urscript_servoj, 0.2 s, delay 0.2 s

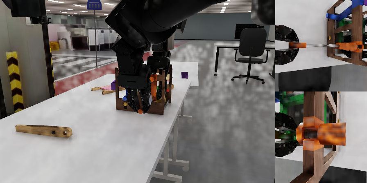R joints -69 -27 99 -103 129 -61 -11, 350 -12 58, 2 26 -97, -100 4 -1, 18. L joints -34 60 -63 -107 10 25 -50, 357 176 73, -2 -48 -88, -100 3 0, 16. Camera 174 842 318, 27 -92 -27, -96 -28 0
servoj([-1.2075, -0.4637, 1.7358, -1.8017, 2.2589, -1.0579, -0.1967]) # right
rq_move(207) # right
servoj([-0.5938, 1.0437, -1.1043, -1.8624, 0.1784, 0.4437, -0.8720]) # left
rq_move(214) # left

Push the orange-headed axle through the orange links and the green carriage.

rq_move(255) # right
servoj([-0.5986, 1.0194, -1.1103, -1.8855, 0.1722, 0.4882, -0.8635]) # left
rq_move(255) # left
